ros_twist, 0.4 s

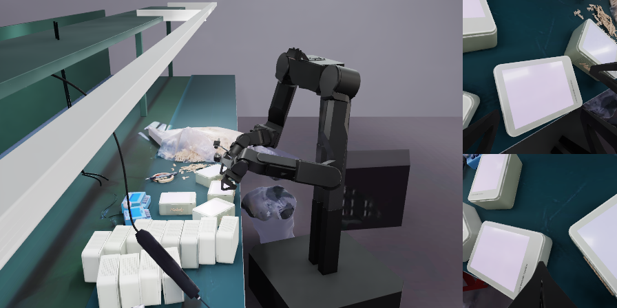R 397 -54 84, 66 20 -72, -13 -92 -37, 0. L 420 78 101, 25 -61 -75, -59 -71 39, 89. Camera 984 1690 840, -32 -88 -34, -94 34 0

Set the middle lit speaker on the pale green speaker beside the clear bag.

right_twist: {linear: {x: 0.000, y: 0.000, z: -0.001}, angular: {x: 0.00, y: 0.00, z: 0.00}}
right_gripper: {position: 0.000}
left_twist: {linear: {x: 0.001, y: 0.001, z: 0.000}, angular: {x: 0.00, y: 0.00, z: 0.01}}
left_gripper: {position: 0.090}
